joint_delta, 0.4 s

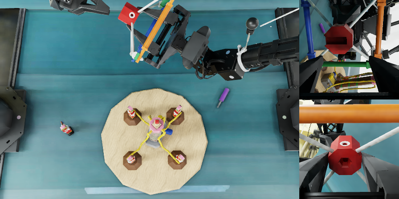R joints -18 20 32 7 -71 -26, 192 38 241, 41 85 32, 79 -51 35, 42. L joints 56 -7 34 -88 63 50, 205 108 265, -19 -95 -24, -48 -12 87, 60. Camera -160 12 775, 28 -1 -96, 0 -100 1

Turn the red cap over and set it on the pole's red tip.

R499503493495491497490 L500500500500500500501
